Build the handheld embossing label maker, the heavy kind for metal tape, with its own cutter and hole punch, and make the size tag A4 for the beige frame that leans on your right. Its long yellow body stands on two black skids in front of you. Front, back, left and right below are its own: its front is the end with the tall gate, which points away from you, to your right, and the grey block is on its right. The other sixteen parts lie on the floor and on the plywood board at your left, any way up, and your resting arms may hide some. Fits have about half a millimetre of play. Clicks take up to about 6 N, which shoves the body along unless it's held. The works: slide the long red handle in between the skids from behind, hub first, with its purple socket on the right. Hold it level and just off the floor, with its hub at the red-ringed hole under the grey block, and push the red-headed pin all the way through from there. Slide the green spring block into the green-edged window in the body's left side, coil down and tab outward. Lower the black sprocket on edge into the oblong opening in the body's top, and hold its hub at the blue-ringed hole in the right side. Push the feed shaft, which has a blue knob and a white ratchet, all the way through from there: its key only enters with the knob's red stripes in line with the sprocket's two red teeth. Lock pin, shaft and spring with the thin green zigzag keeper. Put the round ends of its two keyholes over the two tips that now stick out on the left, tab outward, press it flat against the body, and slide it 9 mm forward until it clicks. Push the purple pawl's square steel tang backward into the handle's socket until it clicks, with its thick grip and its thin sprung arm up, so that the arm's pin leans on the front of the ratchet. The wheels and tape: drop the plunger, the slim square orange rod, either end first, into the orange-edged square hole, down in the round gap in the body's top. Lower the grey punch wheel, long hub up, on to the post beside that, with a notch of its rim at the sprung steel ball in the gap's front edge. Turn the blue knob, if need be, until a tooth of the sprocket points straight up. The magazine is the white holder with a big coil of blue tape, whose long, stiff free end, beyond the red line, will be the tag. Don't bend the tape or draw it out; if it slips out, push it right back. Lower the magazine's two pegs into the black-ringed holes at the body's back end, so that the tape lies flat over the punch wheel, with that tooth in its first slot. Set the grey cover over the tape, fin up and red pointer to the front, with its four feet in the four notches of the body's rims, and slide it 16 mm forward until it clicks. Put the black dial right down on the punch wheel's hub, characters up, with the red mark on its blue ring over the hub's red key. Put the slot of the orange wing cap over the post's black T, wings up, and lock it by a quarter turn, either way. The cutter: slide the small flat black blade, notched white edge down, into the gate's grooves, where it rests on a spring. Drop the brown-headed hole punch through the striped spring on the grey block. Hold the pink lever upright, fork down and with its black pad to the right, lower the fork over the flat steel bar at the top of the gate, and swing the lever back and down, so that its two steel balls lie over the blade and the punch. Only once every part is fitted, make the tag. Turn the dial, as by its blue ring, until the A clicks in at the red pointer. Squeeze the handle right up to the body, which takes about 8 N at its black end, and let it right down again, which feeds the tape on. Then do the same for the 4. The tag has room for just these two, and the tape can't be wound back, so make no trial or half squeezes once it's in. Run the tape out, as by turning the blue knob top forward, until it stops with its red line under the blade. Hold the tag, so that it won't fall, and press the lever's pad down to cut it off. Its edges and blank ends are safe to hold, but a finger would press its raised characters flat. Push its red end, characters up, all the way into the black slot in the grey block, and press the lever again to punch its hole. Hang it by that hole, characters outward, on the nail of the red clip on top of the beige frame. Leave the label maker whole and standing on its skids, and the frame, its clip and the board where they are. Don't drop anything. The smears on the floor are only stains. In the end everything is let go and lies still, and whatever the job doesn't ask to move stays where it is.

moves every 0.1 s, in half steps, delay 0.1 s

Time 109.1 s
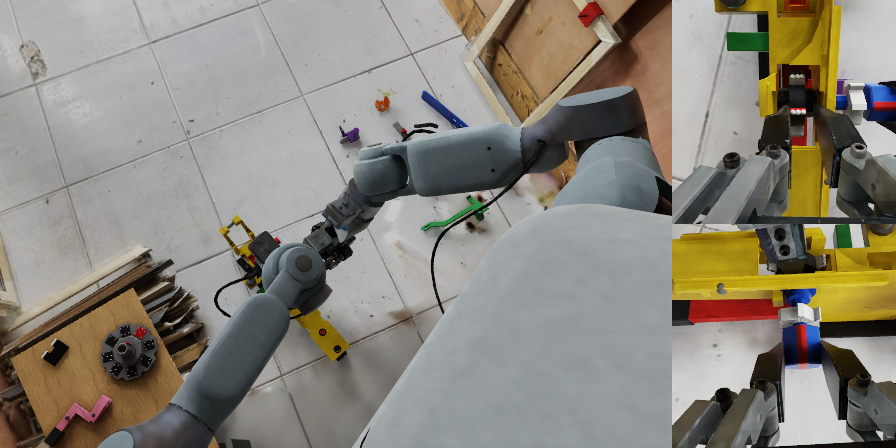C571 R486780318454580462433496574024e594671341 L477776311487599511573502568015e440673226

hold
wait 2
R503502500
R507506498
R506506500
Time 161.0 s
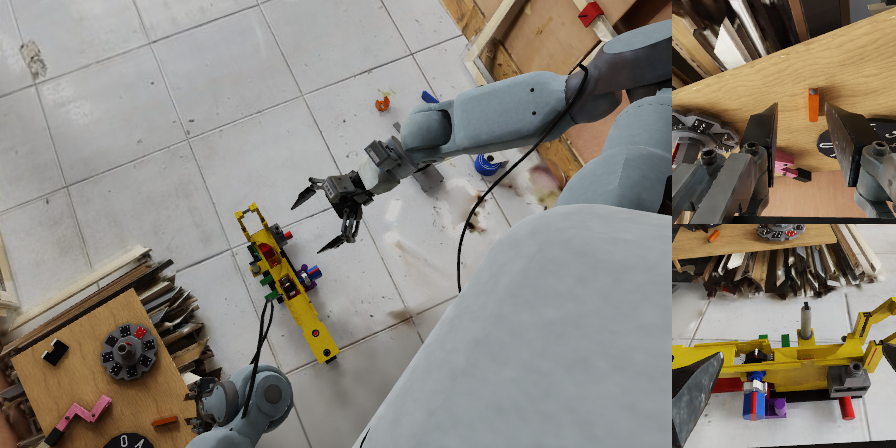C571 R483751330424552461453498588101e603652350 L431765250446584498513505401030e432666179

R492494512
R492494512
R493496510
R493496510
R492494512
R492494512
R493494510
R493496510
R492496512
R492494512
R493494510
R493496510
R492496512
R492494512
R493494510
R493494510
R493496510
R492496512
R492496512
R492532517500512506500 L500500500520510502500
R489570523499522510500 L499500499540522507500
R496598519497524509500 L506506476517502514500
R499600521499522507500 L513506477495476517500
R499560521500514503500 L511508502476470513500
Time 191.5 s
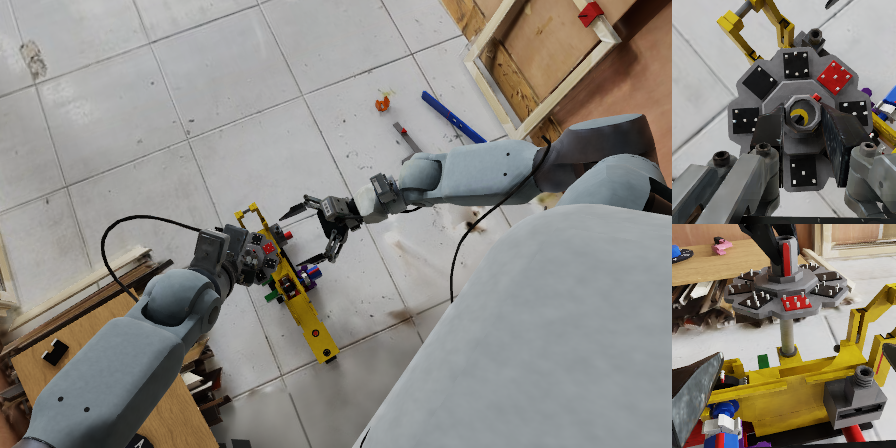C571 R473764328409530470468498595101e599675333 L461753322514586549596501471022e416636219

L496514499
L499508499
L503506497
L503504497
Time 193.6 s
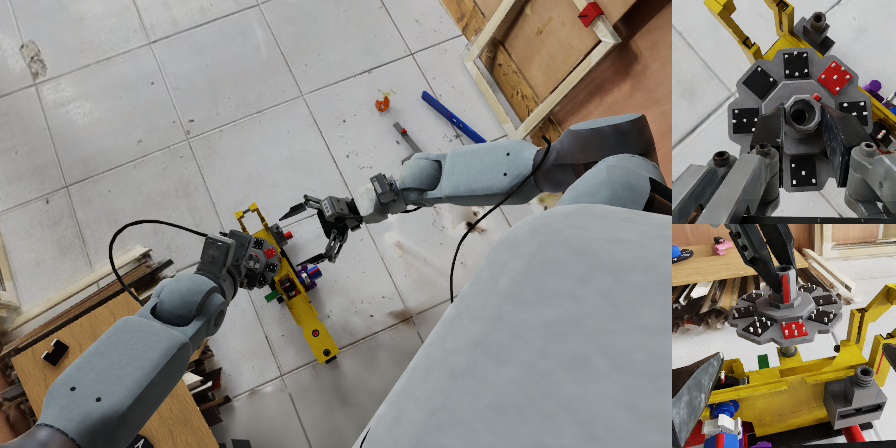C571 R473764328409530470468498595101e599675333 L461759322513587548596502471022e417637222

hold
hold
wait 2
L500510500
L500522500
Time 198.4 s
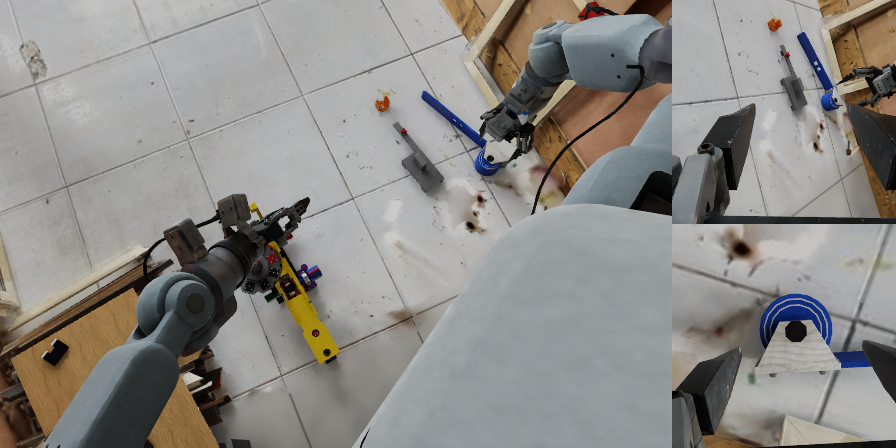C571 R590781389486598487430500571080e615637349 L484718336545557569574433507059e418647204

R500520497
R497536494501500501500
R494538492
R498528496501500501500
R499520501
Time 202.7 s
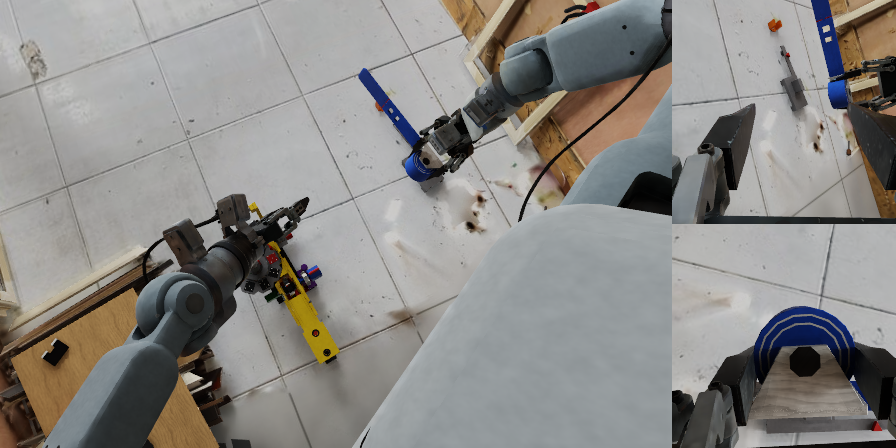C571 R536752365445582485443476578056e614612354 L484718336545557569574433507059e418647203

R384440446497504527490
R382440447497504527490
R381442446497504527490
R379442444497504527490
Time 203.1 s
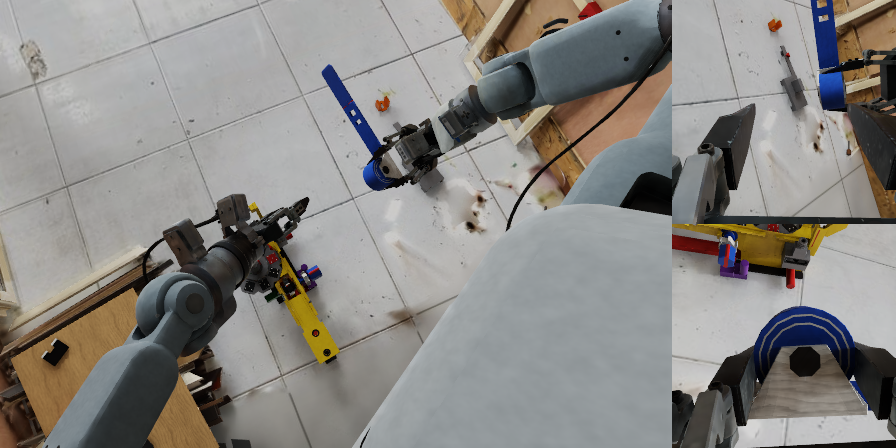C571 R516743356433573486449469580056e615613353 L484718336545557569574433507059e418647203

R379442447498506528490
R379442447498506528490
R381442446498504528490
R425460468498502517490e511558480
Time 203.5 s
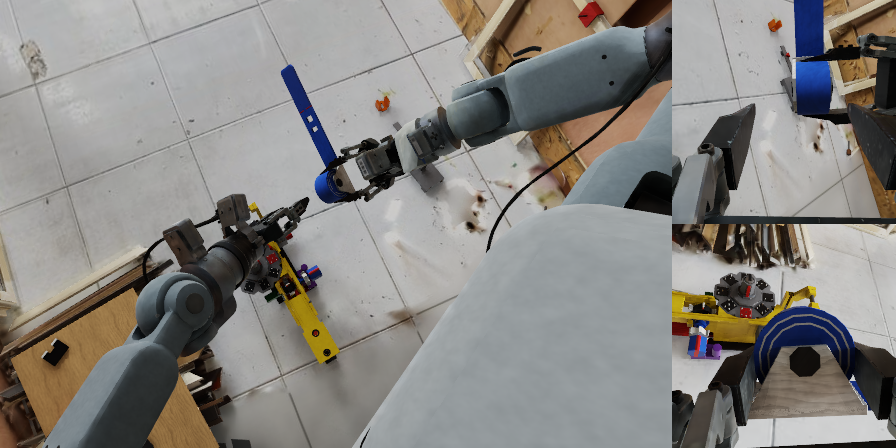C571 R490732344419557488460461583056e616624351 L484718336545557569574433507059e418647203

R471482490499500507490e509526487
R499498504
hold
hold
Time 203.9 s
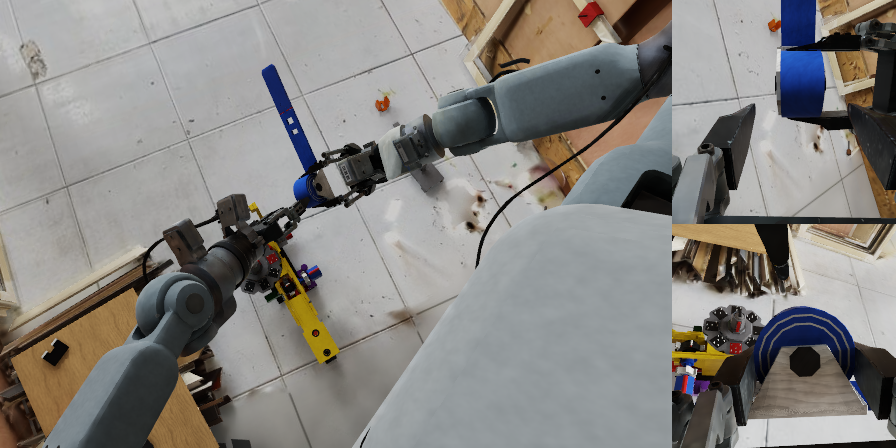C571 R486729343417554488462460583056e617629350 L484718336545557569574433507059e418648204

hold
L512514517
L522524529
L521520525
L512520519
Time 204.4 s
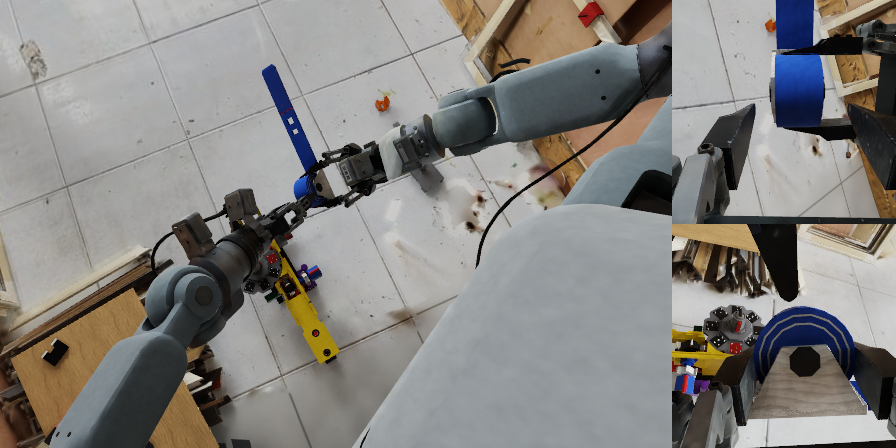C571 R487729343417554488462460583056e617629350 L487720340546556569573432507059e419650208

L511520521
L515518519
L509516514
L506514511
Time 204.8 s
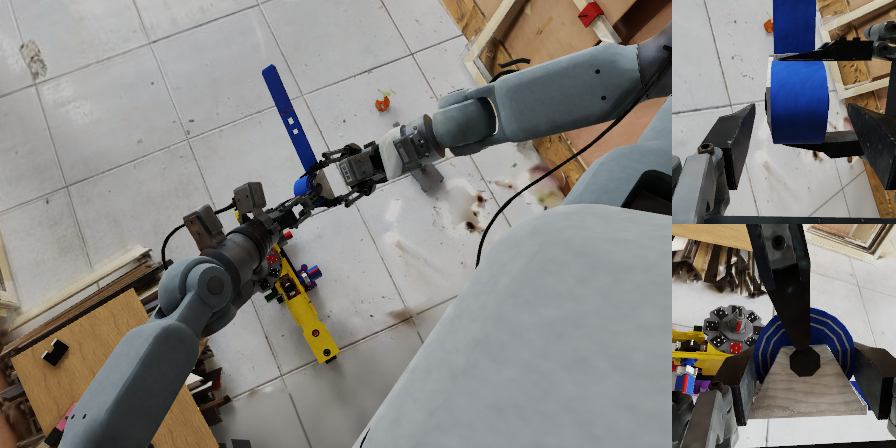C571 R487729343417554488462460583056e617629350 L489722343545556569573432507059e421652212

L504510507
L504508507499500501491
L505510510499500501491
L507510510499500501493
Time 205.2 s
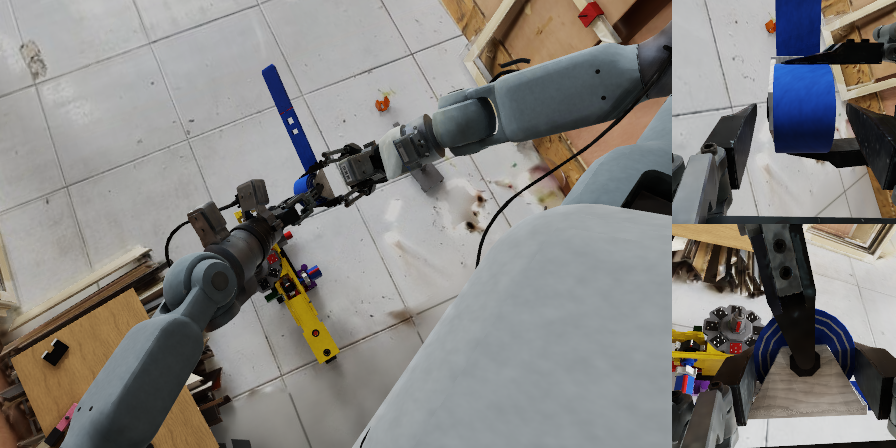C571 R487729343417554488462460583056e617629350 L490724345545557569574433507053e422653214

L506512508
L504508504500500500460
L501506501500500500460
L501502501500500500460
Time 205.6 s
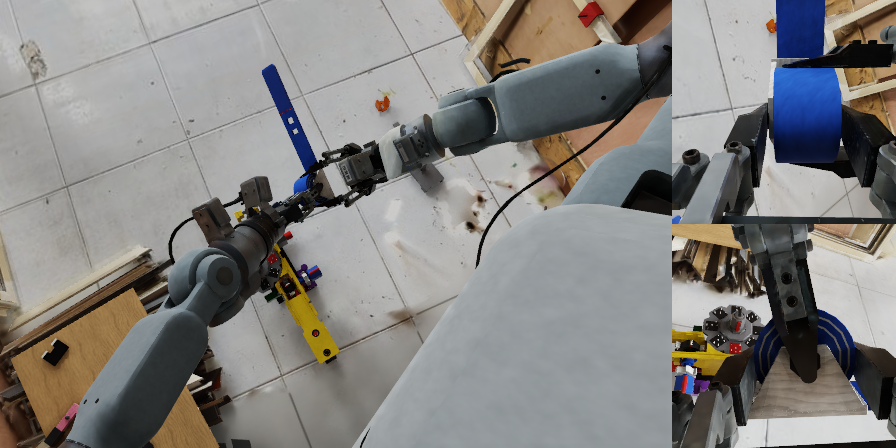C571 R487729343417554488462460583056e617629350 L491725346545557569574433507042e422653216

L503502500500500500460
L503502500500500500460
hold
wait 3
R499498499500500500516
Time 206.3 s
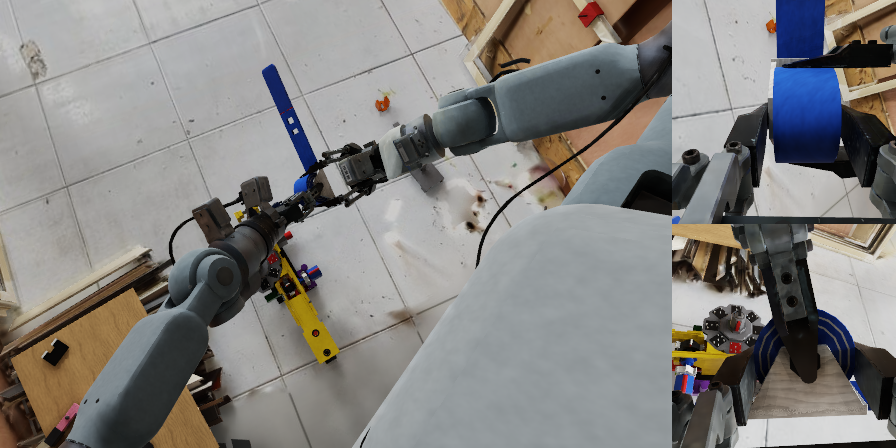C571 R487729343417554488462460583056e617629350 L491725346545557569574433507042e422653216

R500498500500500500516
R501498499500500500514
R501500499500500500505
R517490499
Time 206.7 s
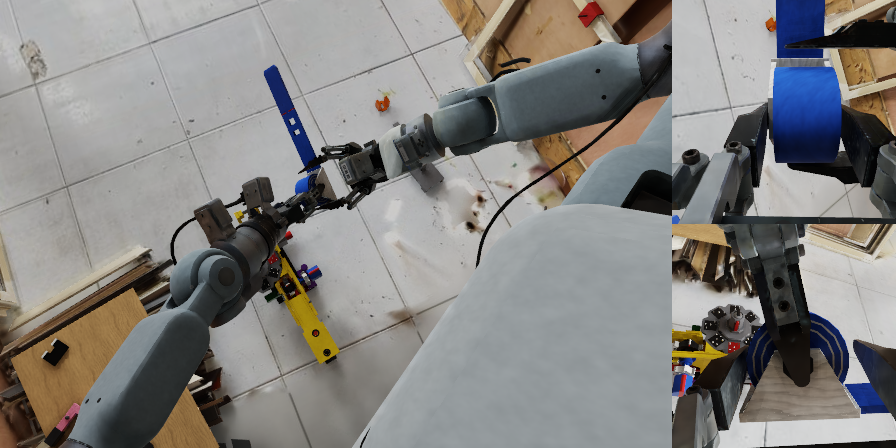C571 R487729343417554488462460583070e617626350 L492726346545557569574433507042e422654216

R533478503
R543476504
R542476501
R548490496494498497505
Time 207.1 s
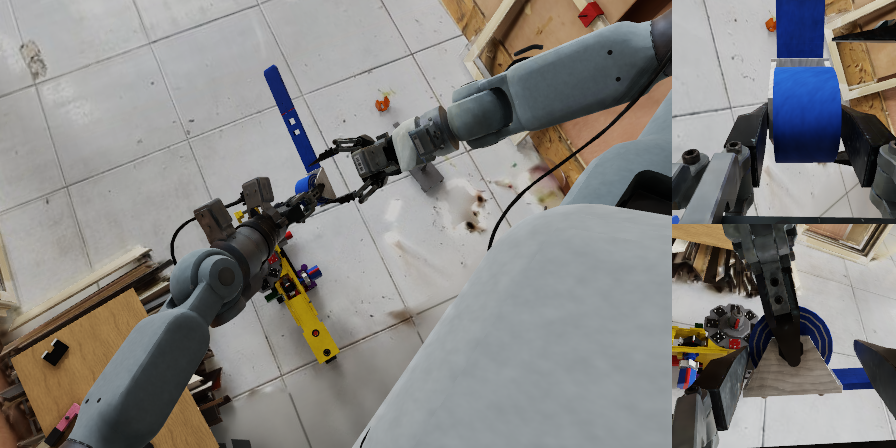C571 R493723346416553489463459583070e615616353 L492726346545557569574433507042e422653215

R553502490490498496505
R536520488490498496530 L500514450485494513490
R517532488493498496528 L501530400470488529490
R503568473481496496519 L520528373466490531490
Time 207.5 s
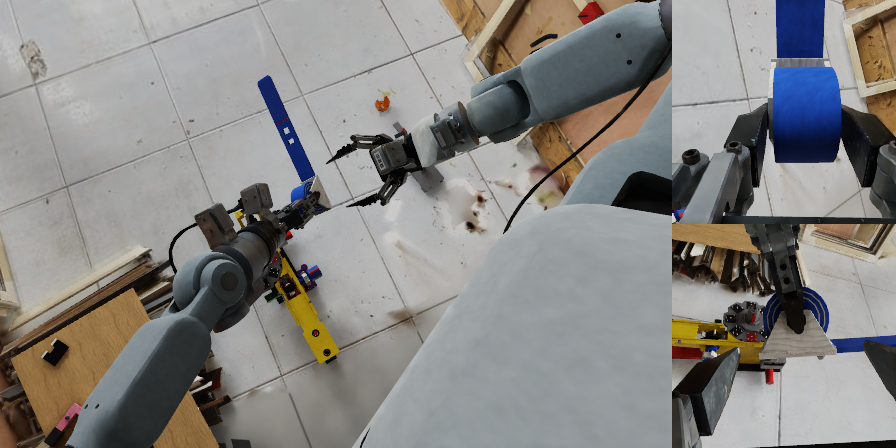C571 R499725343417554483461465585097e614615353 L488731337533570564580444520042e421652214

R500602462472494495505 L530524375466492528490
R499620466469496495500 L523532376464490527490
R499620472472496495500 L520536379464490527490e511524505
R500622470473496494500 L522544380464490524490e520536514
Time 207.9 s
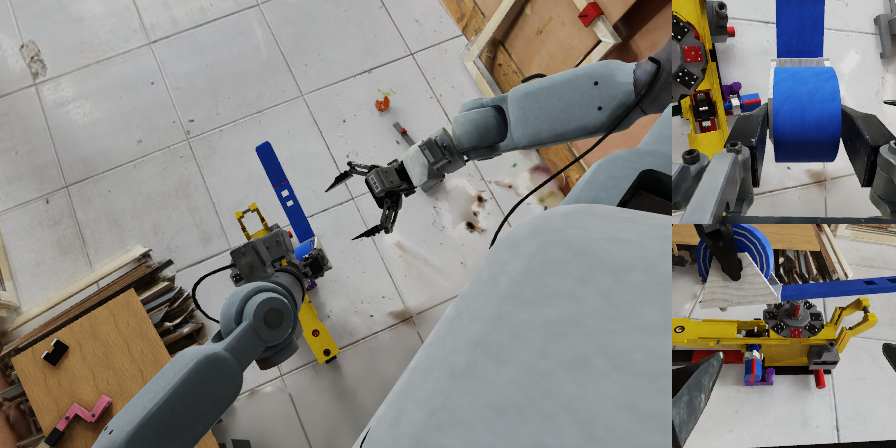C571 R499746333420550467455485588101e617642344 L490739312510589544587471539042e421652212

R502624469474496492500 L525548380464488521490
R502624472474496492500e446626449 L519554383463490522490
R502626472474496492500e430622448 L519558383461490521490
R502580489486500495500 L515562426475494512490
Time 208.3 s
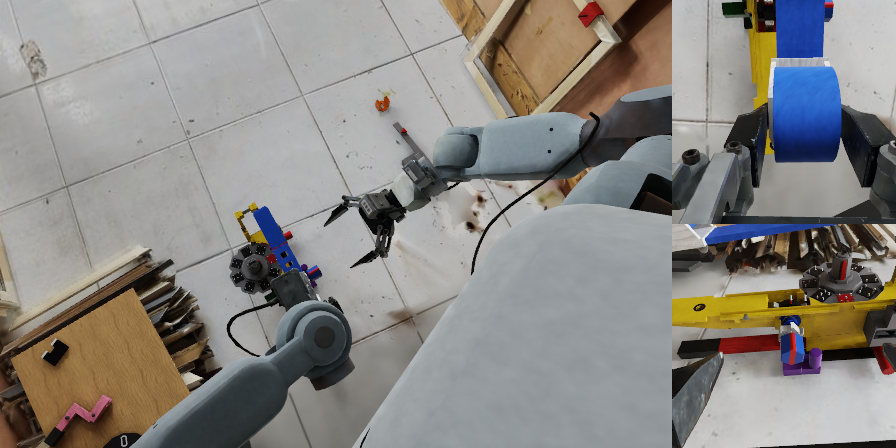C571 R499770324424545454450504587101e610664336 L493750289491598519586498551042e426659217

R504532507 L509566467490498505490
R504504507 L498562490e507508512
L501556493e506504514
L497532497
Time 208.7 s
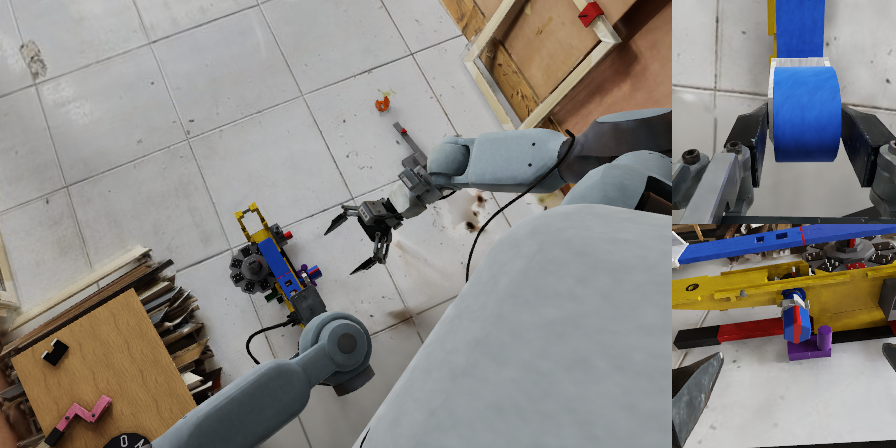C571 R499774325424546455452506587101e606671333 L494761285490598515585501552042e429663220

L496512499
L504502498
L504500498
L504500498
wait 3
R487510491499500499477
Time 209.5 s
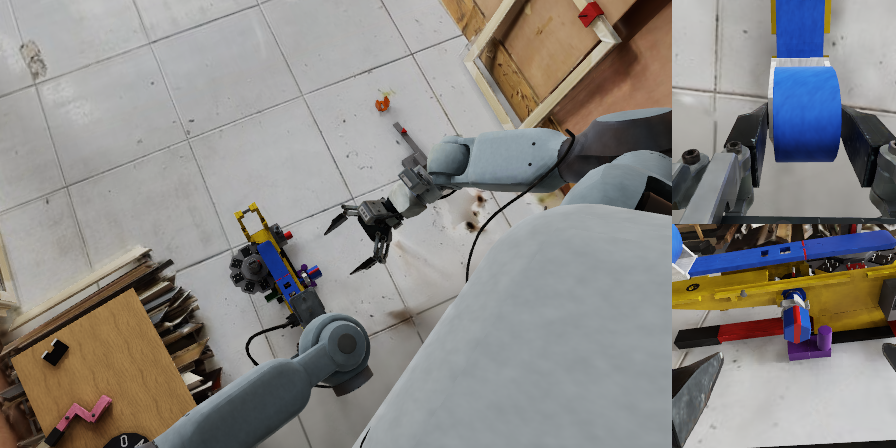C571 R499773325424546454451506587101e605672333 L493763285489598515585502552042e429663220

R472520480499500499477
R464520474497500500460
R470518480497500500473
R478516488499500499483
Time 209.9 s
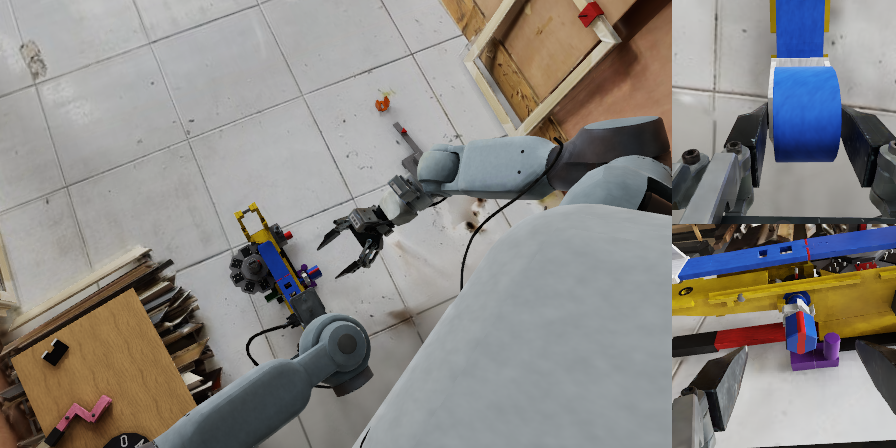C571 R493777321424546454451508587059e602675332 L494763285489598515585502552042e429663220

R488510492
R488508492500500500476
R488508492500500500476
R486508489497500500483
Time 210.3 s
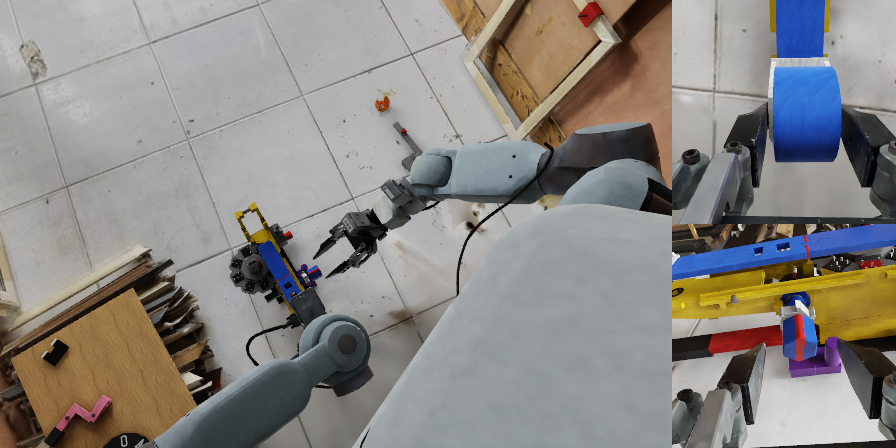C571 R491778319424546453451508587036e599677330 L494763285489598515585502552042e429663220

R488508492e491516486
R488508492e492514485
R486508495
R491506497
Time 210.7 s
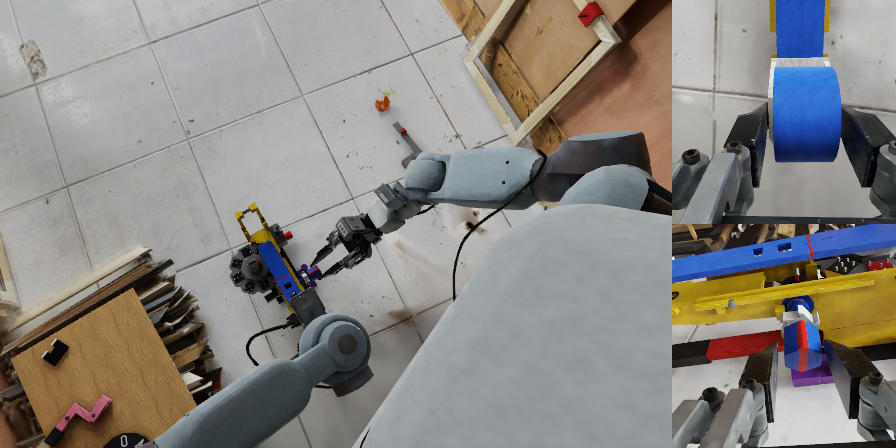C571 R489780318425545452451509587033e598679329 L494763285489598515585502552042e429663220

R494502500500502500468
R499502501500500500468
R499500499500500500478
R499502499500500500478
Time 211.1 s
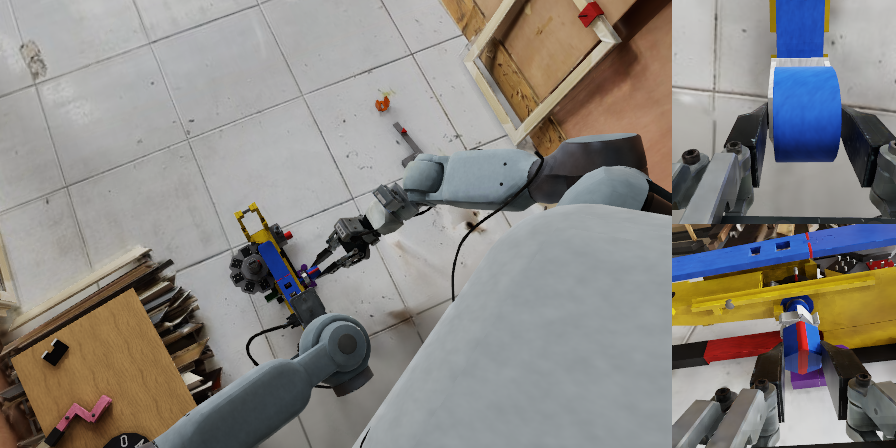C571 R488780318425545452451509587024e597680329 L494763285489598515585502552042e429663220

R499500499500502500478
R500500500
hold
hold
hold
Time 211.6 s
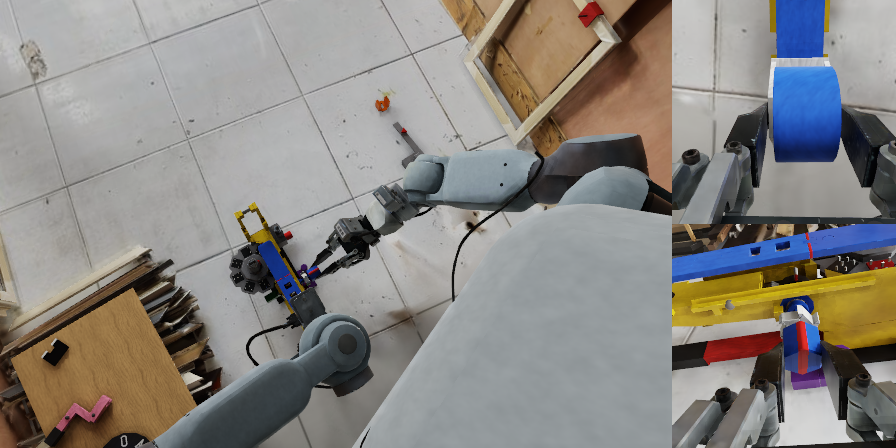C571 R488780318424545453451509587024e598680328 L494763285489598515585502552042e429663220

R499502501516500507490
R499502501532498516490
R499500499519500512490
hold
hold
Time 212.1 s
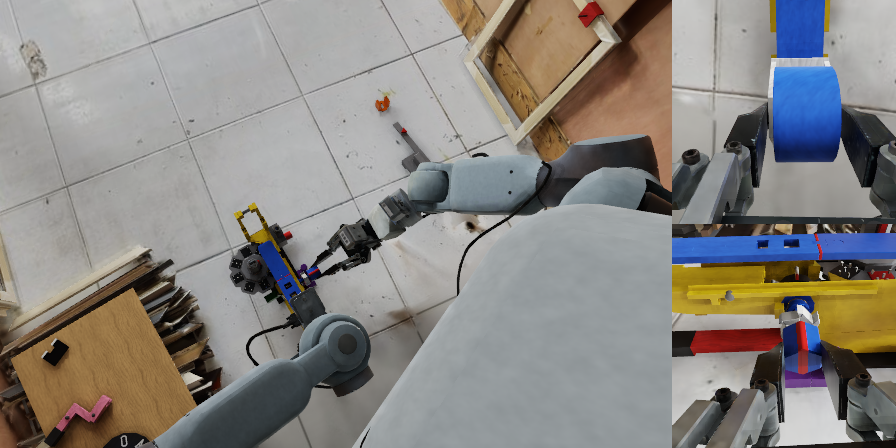C571 R488781318421546458451494587024e600679327 L494763285489598515585502552042e429663221

hold
L500504503
L502508504
L499510501
L497512500
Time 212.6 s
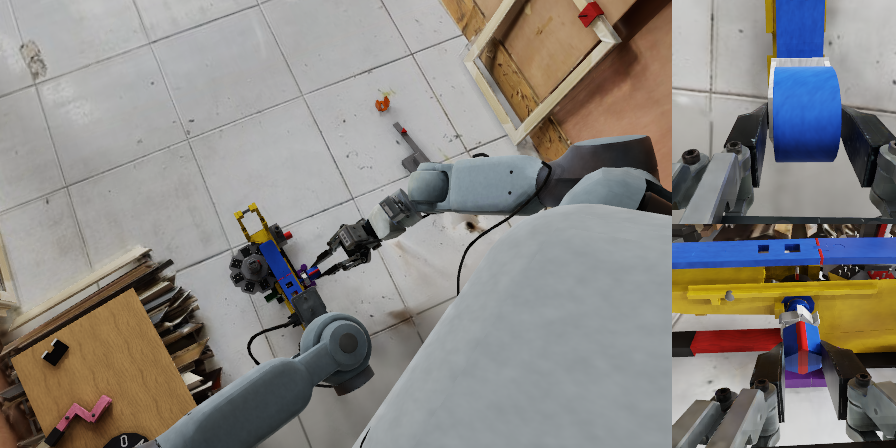C571 R488781318421545458451494587024e600679327 L494764285489598515585501552042e430663221

L497510500
L497508500
L497506500
L497506500e499494510
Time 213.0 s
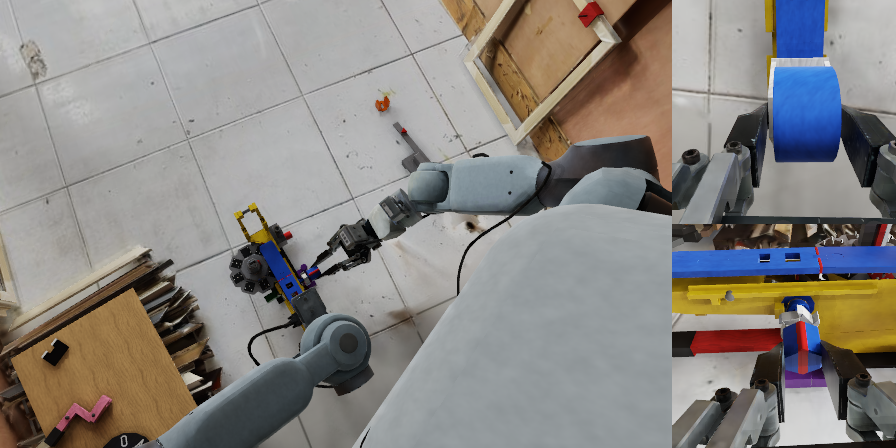C571 R488781318421545458451494587024e600679327 L494766285489598515585501552042e430664221

L499504499e497492509
hold
hold
hold
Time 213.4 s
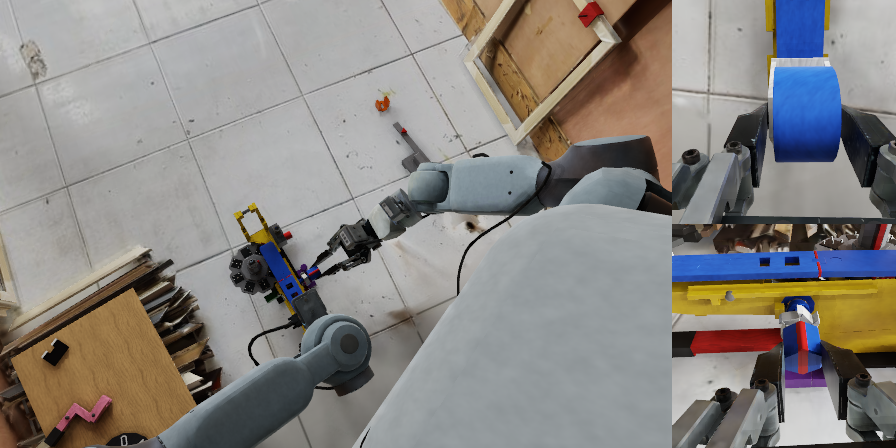C571 R488781318421545458451494587024e600679327 L494766285489598515585502552042e430663222

hold
L497506500
L499510501499498501490
L499512499
L500510497
L499506499
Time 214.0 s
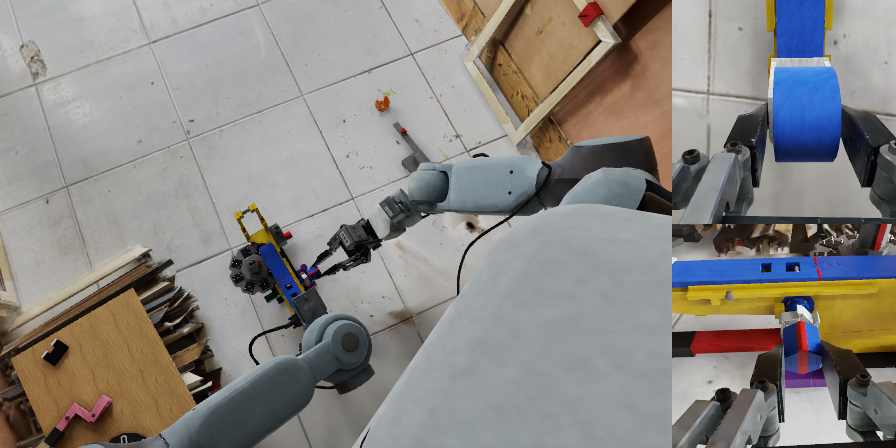C571 R488781318421545458451494587024e600679327 L494768285489598514585502553042e430664223

L499504499
hold
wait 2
R500500500501500499530 L500502497500500500514
R500500500501500499530 L500500497500500500514
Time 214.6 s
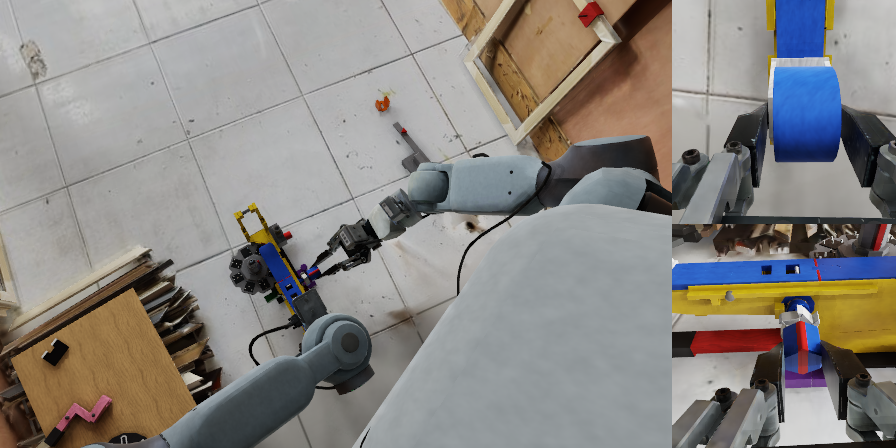C571 R488781318421546459451494587026e600679327 L494768285489598514585502553042e430664222

R500498500500500500525 L499500499499500499512
R503498500501498501508 L499500499500500500505
L499478499
L501458496
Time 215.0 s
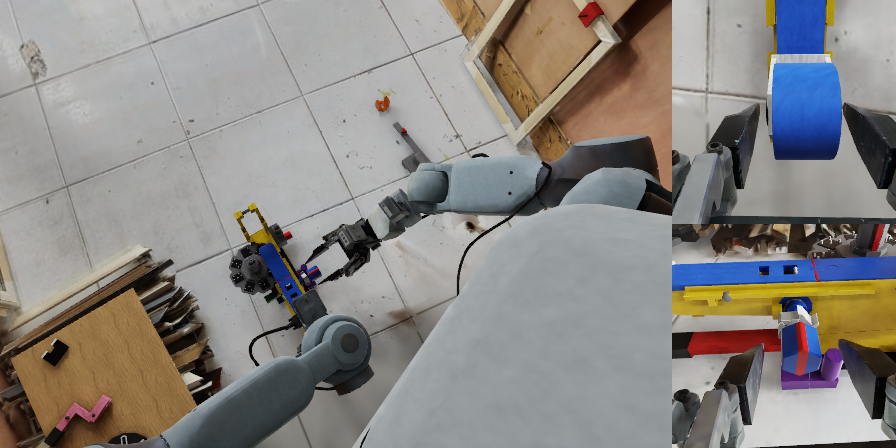C571 R488781318421546459451494587052e601678327 L494768284489598514585503552054e429663222

R517490508 L492428509509506503495
R532480516 L478412523516512507495
R546470535501512493494e557460501 L455400542532524513482
R552464546504522487494e575444499 L441398554542534517485
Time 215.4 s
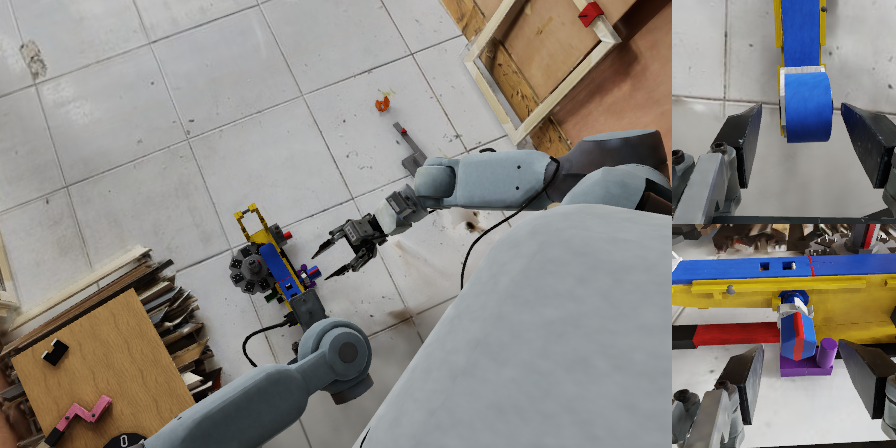C571 R493778323421548462454494589051e606673328 L490752289485595527589501545046e424655218

R563472559506538479486 L436420547546538518490
R566482570509548473489 L441440549549540515500
R569490564505550469492 L439484539547538511500
R566490564503550467500 L432512543550538508500
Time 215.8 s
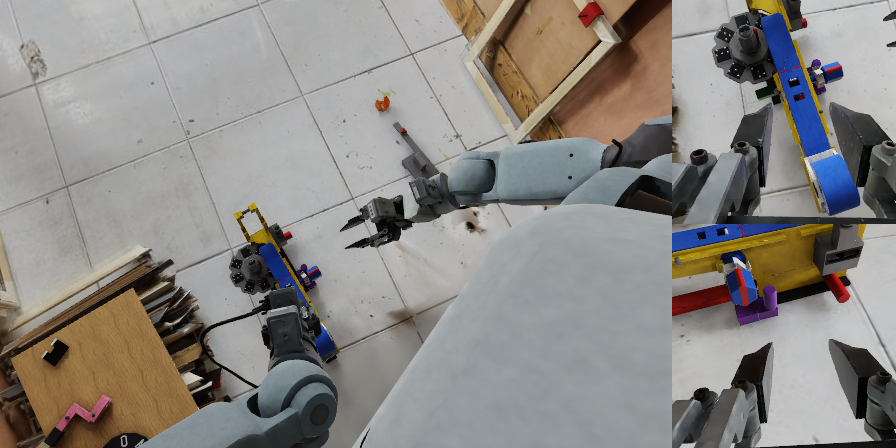C571 R508776339425565492486496599037e620661328 L479738301490576564599499517037e417644206

R564490569502550469500 L423558541548536507500
R564490569499552469500 L415586544547534506500
R565496572493552469500 L418612535542530501500
R562496572492550471500 L419624534538526500500
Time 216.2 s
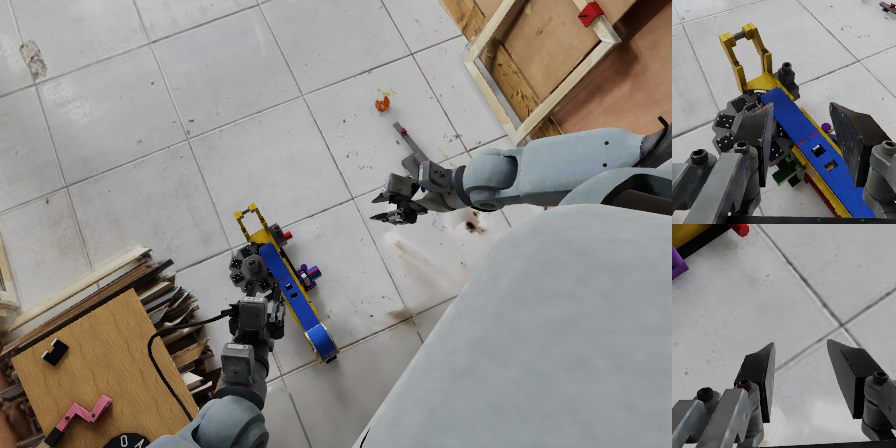C571 R521776353442580515520496598036e627652327 L469748309508551586600497492037e417645199

R563500579489552471500e505512480 L439608539527520501500
R562502577485552472500e495524485 L452586548519512504500e562600522
R562504580482554475500 L470542535510504504500e542566493
R562506589482554475500 L478518509
